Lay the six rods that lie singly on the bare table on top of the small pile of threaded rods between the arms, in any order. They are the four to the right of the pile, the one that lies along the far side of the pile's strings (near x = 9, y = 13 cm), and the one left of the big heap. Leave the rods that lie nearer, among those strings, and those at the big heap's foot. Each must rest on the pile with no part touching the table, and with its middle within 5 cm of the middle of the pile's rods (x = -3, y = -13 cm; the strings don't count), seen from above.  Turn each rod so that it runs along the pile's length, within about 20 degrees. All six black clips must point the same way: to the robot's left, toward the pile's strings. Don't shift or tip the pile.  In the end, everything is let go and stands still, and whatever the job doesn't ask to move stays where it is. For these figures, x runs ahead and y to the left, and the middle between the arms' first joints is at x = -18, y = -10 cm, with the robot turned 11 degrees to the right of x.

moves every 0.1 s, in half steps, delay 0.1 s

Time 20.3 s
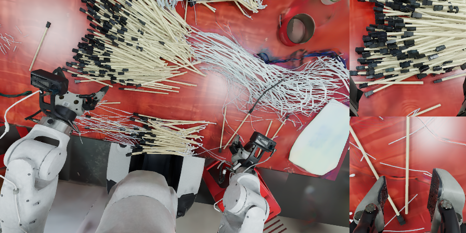C603 R566665191527584547588499452042e532585090 L440638249526560576594501467120e402586125

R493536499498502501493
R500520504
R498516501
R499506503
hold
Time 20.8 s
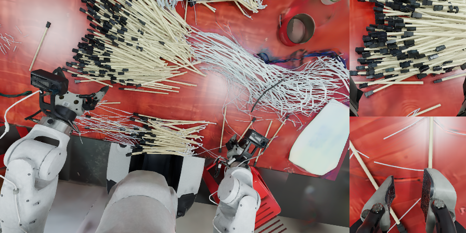C603 R565672190528585545587498450030e531587092 L440638249526560576594501467120e402586125

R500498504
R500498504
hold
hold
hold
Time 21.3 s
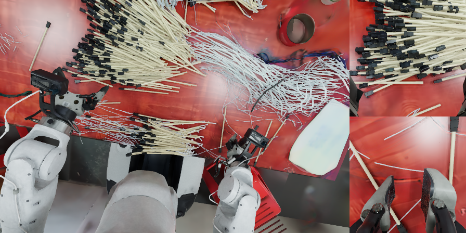C603 R565672190528585546587498450030e531587092 L440638249526560576594501467120e402586125

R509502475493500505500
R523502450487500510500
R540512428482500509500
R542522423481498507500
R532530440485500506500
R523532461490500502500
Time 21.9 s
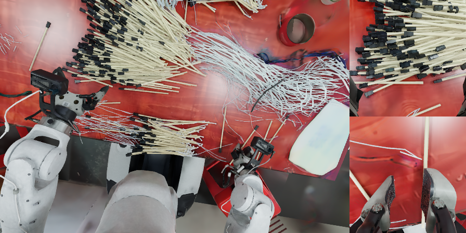C603 R571675177520591536587500451030e535585089 L440638249526560576594501467120e402586125

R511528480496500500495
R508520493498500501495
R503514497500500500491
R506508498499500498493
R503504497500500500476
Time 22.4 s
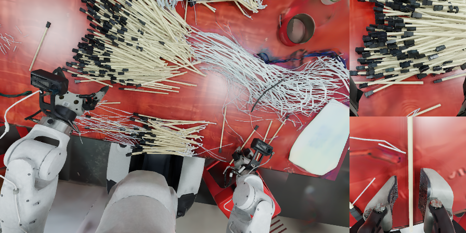C603 R572680173519593533587500451022e536585089 L440638249526560576594501467120e402586125

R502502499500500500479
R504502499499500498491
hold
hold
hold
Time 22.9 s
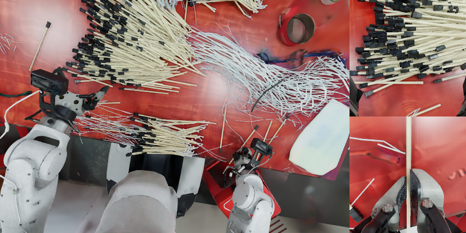C603 R573681173519592533587499451003e536585089 L440638249526560576594501467120e402586125

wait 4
R500486494
R496470491500498500497
R472438490501480502497
R450416488501462504497
R423420492504442505497
R406436497504430505497
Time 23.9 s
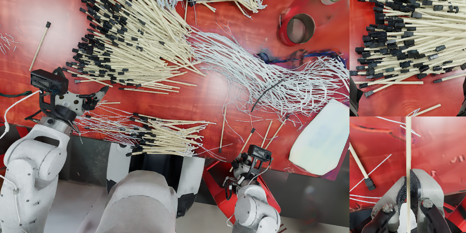C603 R566668172511592536595501469003e540578083 L440638249526560576594501467120e402586125

R396456499502426506497
R396468503502426506497
R396478505500426506497
R398484509500426506497
R400488514500426506497
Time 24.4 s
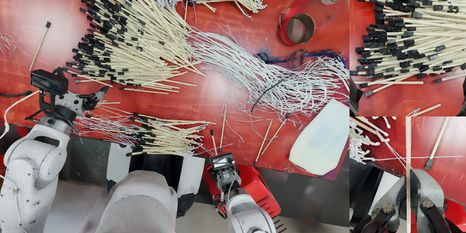C603 R541660171481592535594506534003e555572080 L440638249526560576594501467120e402586125

R399492517500426506497
R400500519500426506497
R400504519500426506497
R401510521500428506497
R399514523500428506497
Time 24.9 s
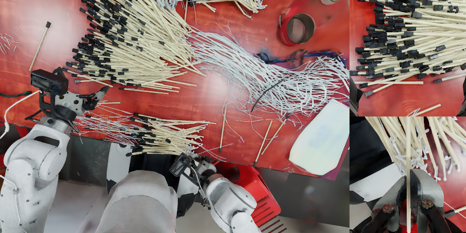C603 R516660173460591512552512585003e567584097 L440638249526560576594501467120e402586125

R404524524498432505497
R411530525498436505497e500554634
R437532519499454503497e513532611
R467532515502470499497
R483524507500486500497
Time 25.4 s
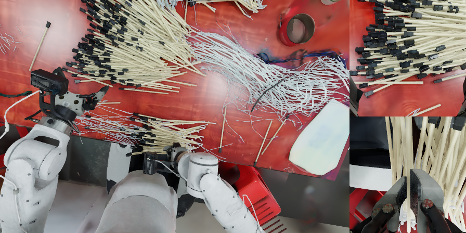C603 R496668177457589487502515599003e567597122 L440638249526560576594501467120e402586125

R489514504e519498536
R494506502e524496527
hold
hold
R496498501
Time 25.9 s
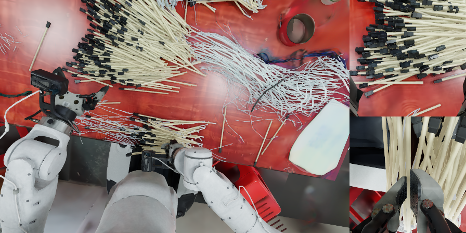C603 R495671178457589485499516599003e569598129 L440638249526560576594501467120e402586125

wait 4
R498498501500498500514
R500498500500498500509
R500496500500500500506e526490522
Re534488530
R510482503504494499500
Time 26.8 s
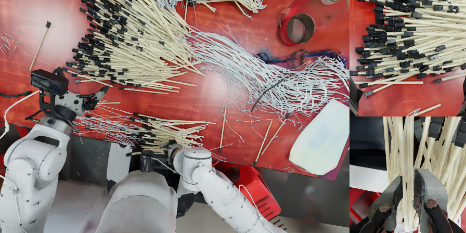C603 R494670178457589485499516599012e571597131 L440638249526560576594501467120e402586125

R514466503502490499500
R543448511504470494500e550474553
R572442523508450488500e567458581
R594456535514438486518
R594472535513436488518
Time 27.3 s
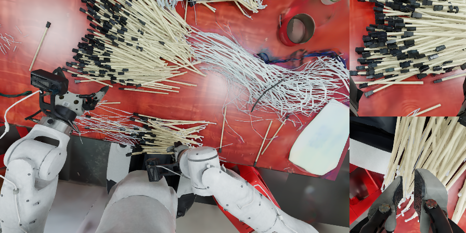C603 R504660180466591477473514595015e582589144 L440638249526560576594501467120e402586125

R597488532513436490511
R613496539516432487500e576320661
R625504538518428486500e543312644
R637508540521424487500e524330607
R640516543522422489500e515368563
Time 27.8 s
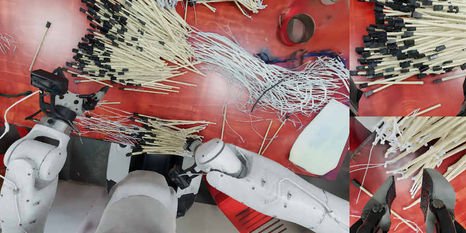C603 R522658186482595474427505569029e596561172 L440638249526560576594501467120e402586125

R632522537518424491500e507398538
R622538530516426496500e495420535
R617548528516426498500e486436534
R589556518511450496500
R554560511505474496500
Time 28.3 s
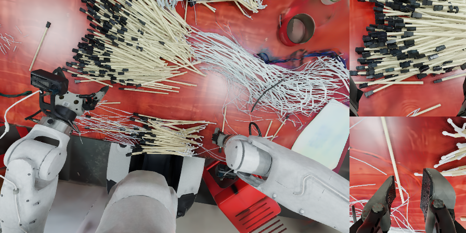C603 R548667195497599485401499513029e596540183 L440638249526560576594501467120e402586125

R522538502501488497500
R509514496
hold
hold
hold
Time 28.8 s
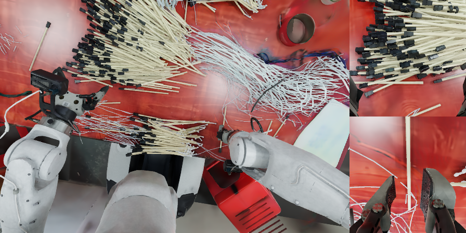C603 R553673196500599486400500504029e593542185 L440638249526560576594501467120e402586125

R501520497
R500538496
R499536496
R497526499
R498516501501500502491
R498512501501500502491
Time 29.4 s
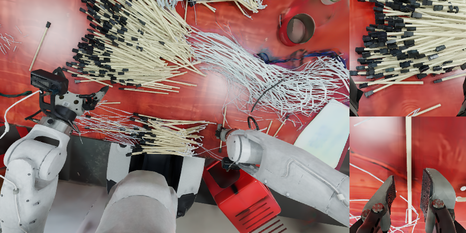C603 R553679195500599486400500504028e591546186 L440638249526560576594501467120e402586125

R500506500500500500474
R500502500500500500478
R499500503500500500490
hold
hold
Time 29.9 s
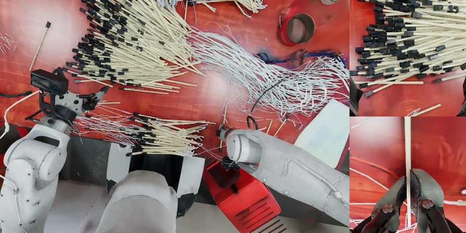C603 R553680195500599486400500504003e591547186 L440638249526560576594501467120e402586125

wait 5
R499486498
R497472499500502500497
R483442500500516500497
R467418503499526498497
R431418506500546500497
R410428506500562500497
